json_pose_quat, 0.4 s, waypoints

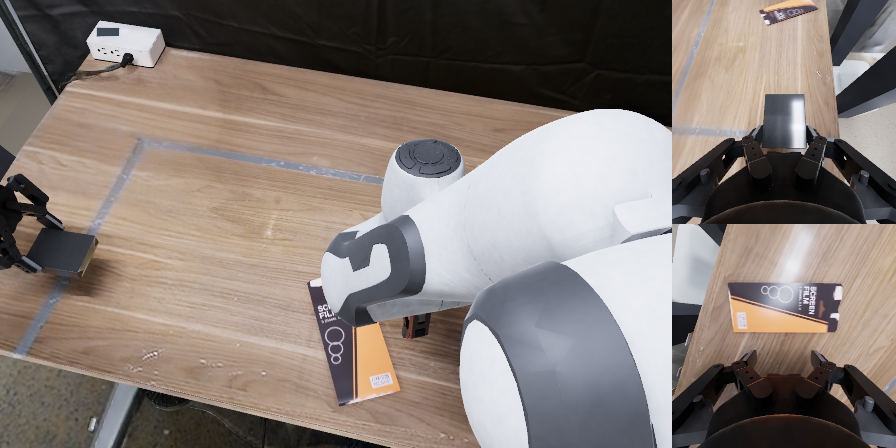R 462 -62 62, -1 1 -100, 91 42 0, 85. L 446 479 98, 0 -50 -86, -100 0 -1, 65. Camera 19 -47 879, 57 10 -82, 18 -98 0
{"right": {"position": [0.462, -0.062, 0.062], "rotation": [0.004, -0.540, -0.841, -0.001], "gripper": 0.085}, "left": {"position": [0.446, 0.479, 0.098], "rotation": [0.182, 0.681, -0.684, 0.185], "gripper": 0.065}}

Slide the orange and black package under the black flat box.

{"right": {"position": [0.465, -0.064, 0.032], "rotation": [0.004, -0.540, -0.842, 0.000]}, "left": {"gripper": 0.024}}
